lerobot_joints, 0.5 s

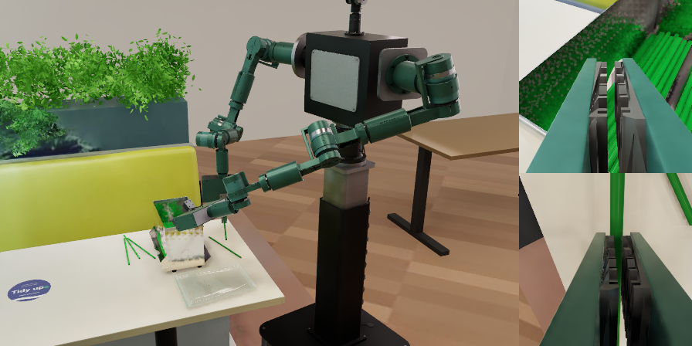R joints -71 82 65 -88 16 101 -24, 380 -200 73, -1 0 -100, 90 -43 -1, 4. L joints 19 105 -131 5 -29 33 91, 610 -81 169, 30 -85 -44, -94 -34 0, 5. Torso joints 124. Base. Camera 1218 1363 896, -50 -79 -34, -84 54 0
{"right_j1.pos": -71.0, "right_j2.pos": 82.0, "right_j3.pos": 64.7, "right_j4.pos": -87.6, "right_j5.pos": 16.2, "right_j6.pos": 101.2, "right_j7.pos": -23.7, "right_grip.pos": 6, "left_j1.pos": 18.6, "left_j2.pos": 104.9, "left_j3.pos": -131.0, "left_j4.pos": 4.6, "left_j5.pos": -29.4, "left_j6.pos": 33.2, "left_j7.pos": 90.7, "left_grip.pos": 6, "t1.pos": 124.4, "forward.pos": 0.0, "left.pos": 0.0, "turn_left.pos": 0.0}

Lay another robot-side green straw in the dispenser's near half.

{"right_j1.pos": -59.6, "right_j2.pos": 78.2, "right_j3.pos": 67.9, "right_j4.pos": -87.8, "right_j5.pos": 23.0, "right_j6.pos": 111.1, "right_j7.pos": -32.3, "right_grip.pos": 0, "left_j1.pos": 18.6, "left_j2.pos": 104.9, "left_j3.pos": -131.0, "left_j4.pos": 4.6, "left_j5.pos": -29.4, "left_j6.pos": 33.2, "left_j7.pos": 90.7, "left_grip.pos": 4, "t1.pos": 124.4, "forward.pos": -0.1, "left.pos": 0.0, "turn_left.pos": 0.0}
